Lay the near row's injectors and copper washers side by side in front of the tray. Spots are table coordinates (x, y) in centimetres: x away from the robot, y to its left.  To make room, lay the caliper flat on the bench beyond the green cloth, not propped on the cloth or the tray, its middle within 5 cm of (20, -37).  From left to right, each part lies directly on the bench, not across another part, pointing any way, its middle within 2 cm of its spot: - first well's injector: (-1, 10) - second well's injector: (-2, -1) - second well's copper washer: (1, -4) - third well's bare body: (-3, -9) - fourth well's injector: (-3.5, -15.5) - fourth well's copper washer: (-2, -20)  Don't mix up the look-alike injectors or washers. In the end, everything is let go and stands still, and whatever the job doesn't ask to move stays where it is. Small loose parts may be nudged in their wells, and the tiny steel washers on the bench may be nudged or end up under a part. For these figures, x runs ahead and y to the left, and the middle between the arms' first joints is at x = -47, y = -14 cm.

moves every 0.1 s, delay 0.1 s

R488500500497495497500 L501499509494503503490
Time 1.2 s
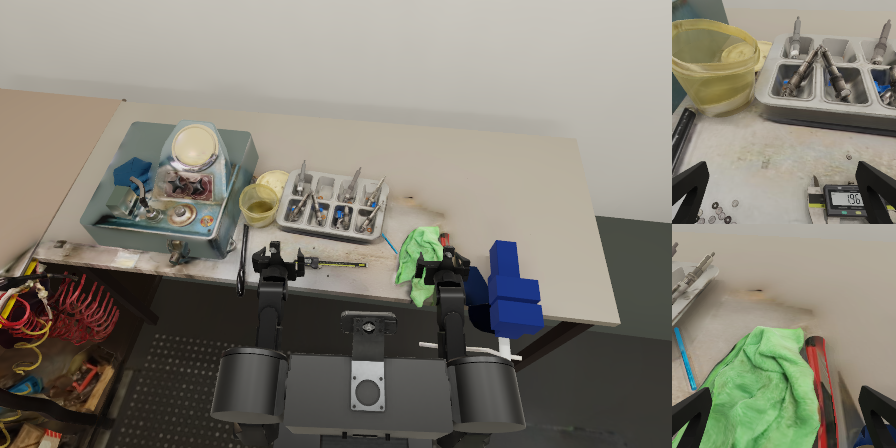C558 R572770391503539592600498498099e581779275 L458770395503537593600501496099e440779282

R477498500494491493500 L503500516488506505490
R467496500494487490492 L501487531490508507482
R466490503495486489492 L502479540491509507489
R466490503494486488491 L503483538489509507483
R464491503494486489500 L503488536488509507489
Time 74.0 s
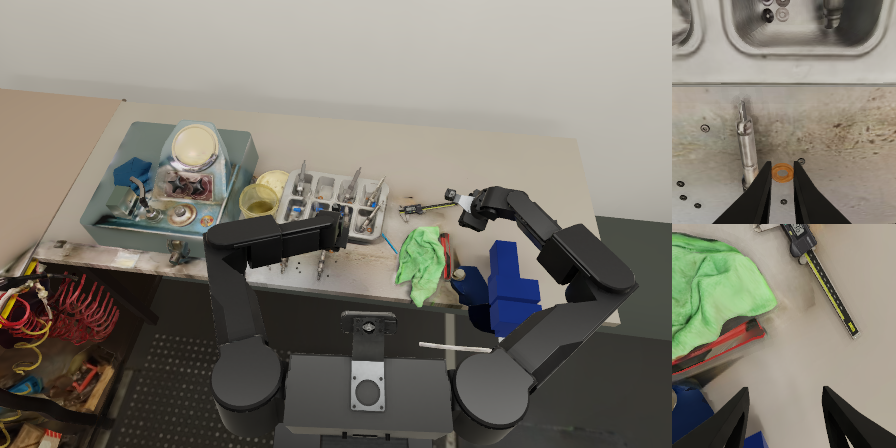C558 R592759414486593533543475587049e633689335 L494786401502600504598499482014e433708367

L502512500
L502511501
L502511501
L502511500
L502512499
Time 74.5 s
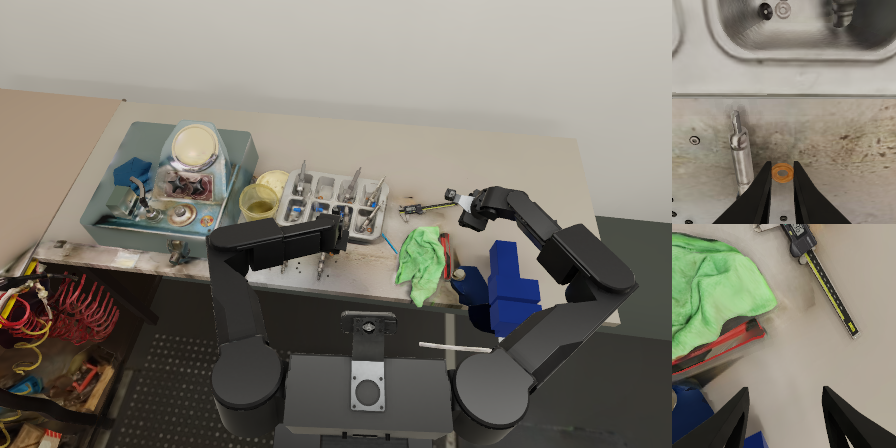C558 R592759414486593533543475587049e633689335 L494789401502600504598499482014e434710367

L503512500
L503511499
L503508500
L502506501
L502505501
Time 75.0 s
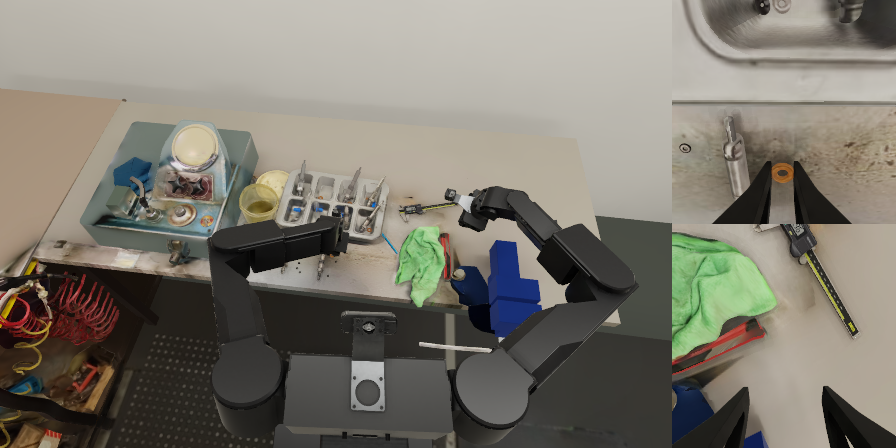C558 R592759414486593533543475587049e633689335 L494792401502600504598499483014e435712367

L502505500
L502505500
L502505500
L502505500
L502505500
L502504499
L501502500
L501501500
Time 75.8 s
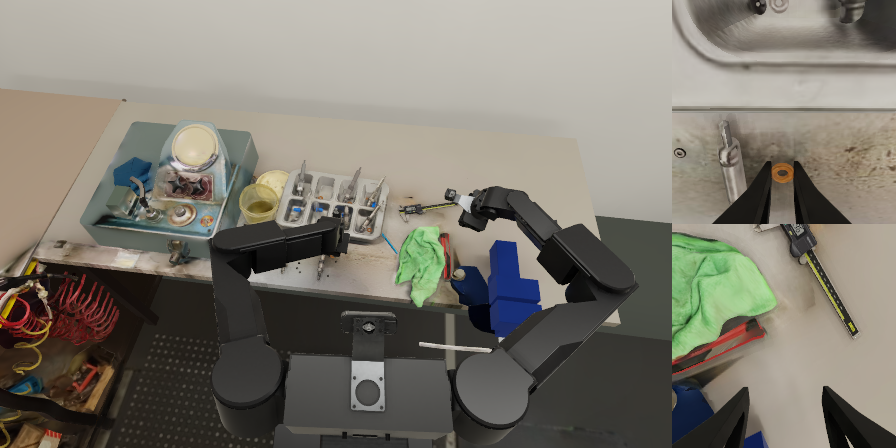C558 R592759414486593533543475587049e633689335 L495793401502600503598499482014e435713367

hold
L500501500500500500514
L500501500500500500512
L500501500500500500508
L500501500
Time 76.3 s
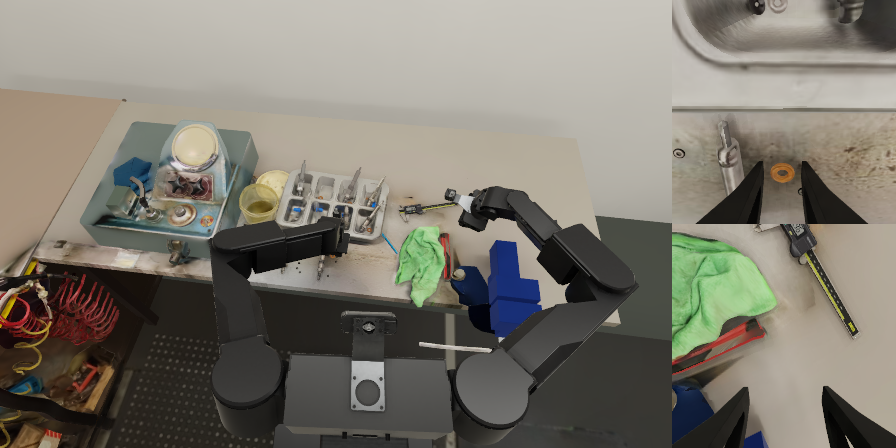C558 R592759414486593533543475587049e633689335 L495793401502600504598499482025e435713367

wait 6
L500491504
L501482508
L501463515
L503444524503500500500
L506428538509499498500
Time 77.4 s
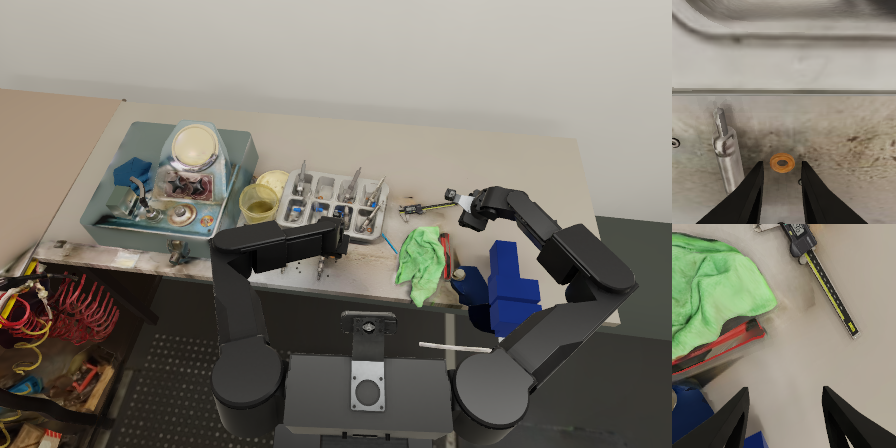C558 R592759414486593533543475587049e633689335 L494792398500600496599499483025e436711367

L507434541512499498500
L509433539511499496500
L512449541512497494500
L515453553517495493500e505487504
L514459555516495493500e508492504
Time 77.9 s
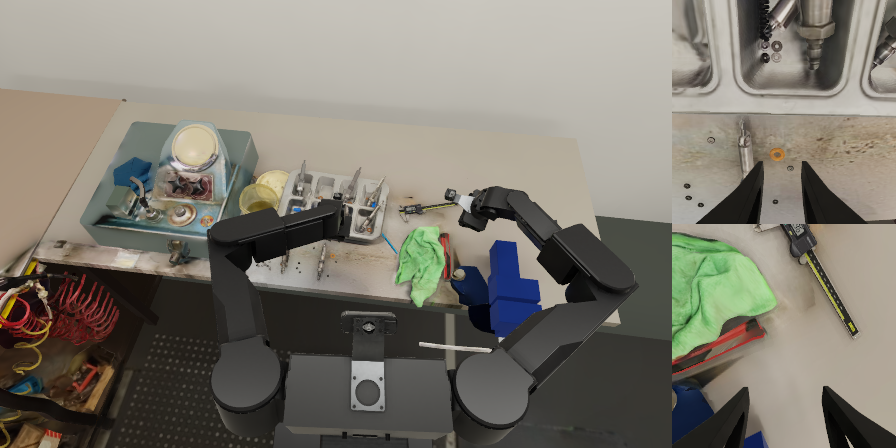C558 R592759414486593533543475587049e633689335 L497778410505600507599496486025e436705369

L514474549514494492505
L509486541512494493505
L508493532508495494500
L503508515503497497500
L500515505
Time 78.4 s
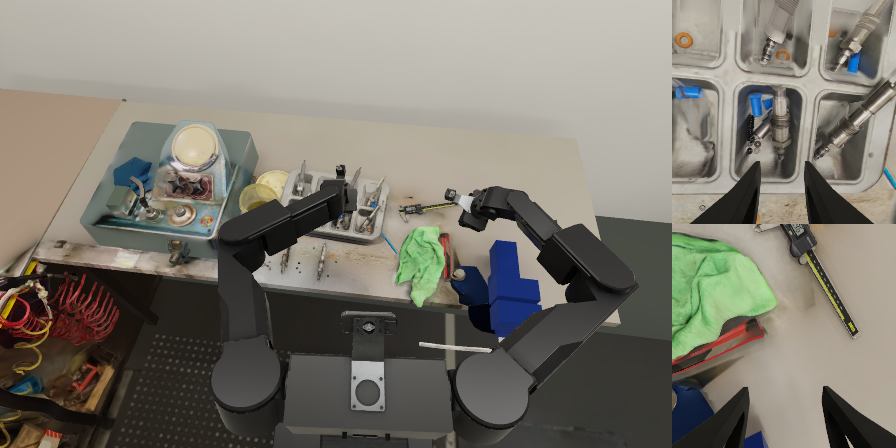C558 R592759414486593533543475587049e633689335 L504770430515595528599487491029e441707370

L499515500
L500509502
L501505502
L501505501
L501505501
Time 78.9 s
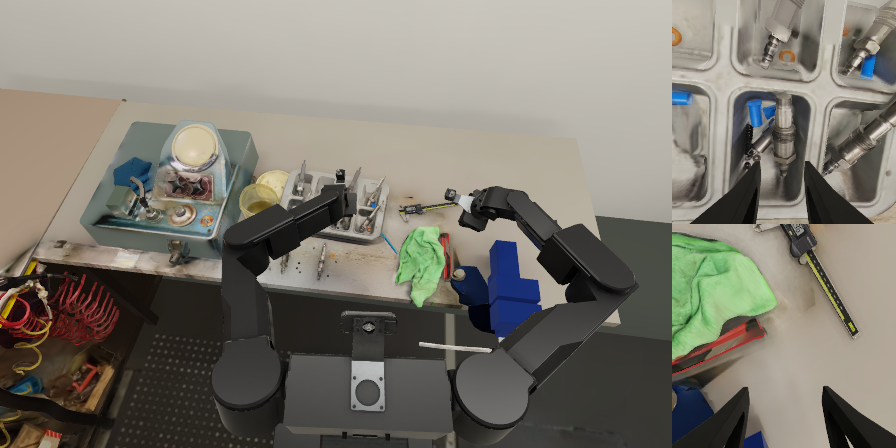C558 R592759414486593533543475587049e633689335 L504777430515595528599487492029e443711369

L501503501
L501502501
L501503501
L501503500
hold
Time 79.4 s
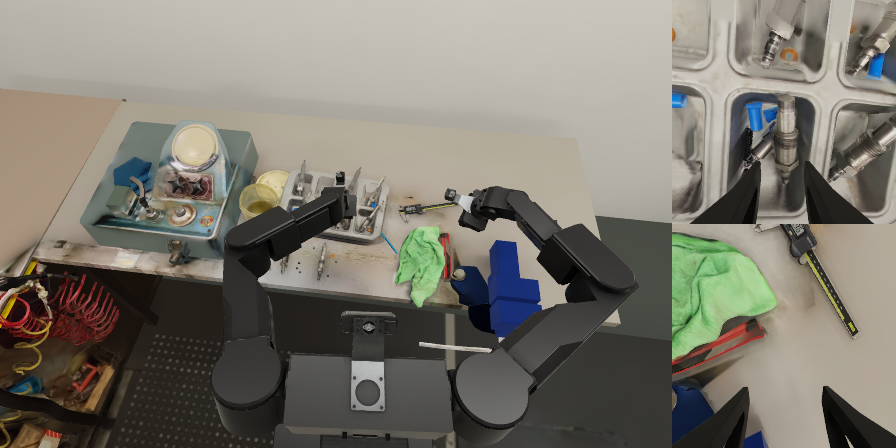C558 R592759414486593533543475587049e633689335 L504780430515595528599487492029e443712369

L501497501
L501497501
L501497501
L501497501
L501497501
L501497501
L501497501
L501497501
L501497501
L501497501
L501497501
L500498501
L501498501
L500498501
L500498501
L500498501
L500498501
L500498501
L500498501
L500498501
L500498501
L500498501
L500498501
L500498501
L501503503
L501507504
L501512505
L500515504
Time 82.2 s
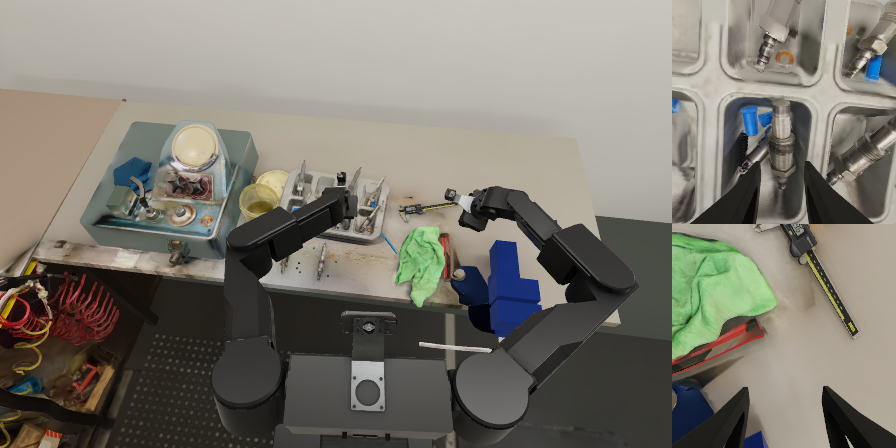C558 R592759414486593533543475587049e633689335 L505780432516594529599486491029e444713369

L498514500
L497517498
L497519497
L497521496
L499520495
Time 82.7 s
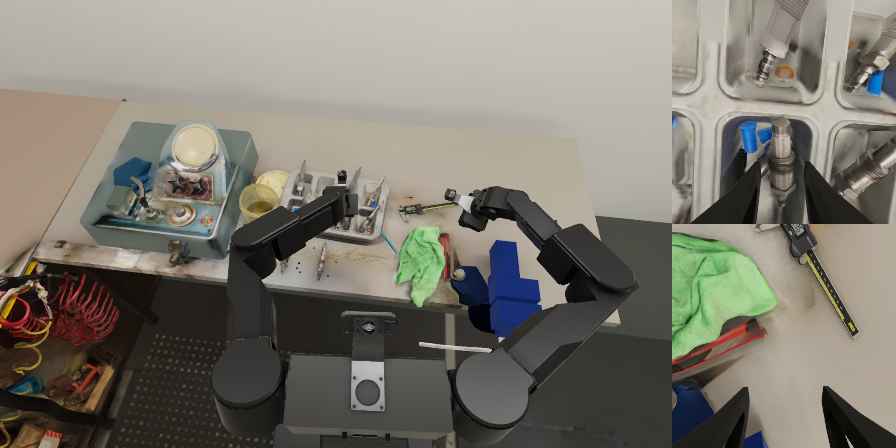C558 R592759414486593533543475587049e633689335 L505783434516594530599486491029e447713369

L499519496
L499519496
L498520496
L497518495
L497515494
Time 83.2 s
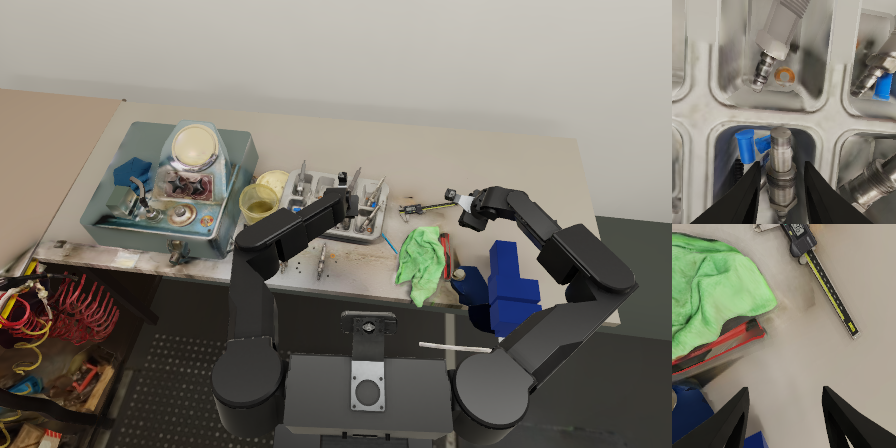C558 R592759414486593533543475587049e633689335 L506785435516594530599486491029e448715369

L498513494
L498513494
L498513494
L498513494
L498513494
L499510494
L500505497
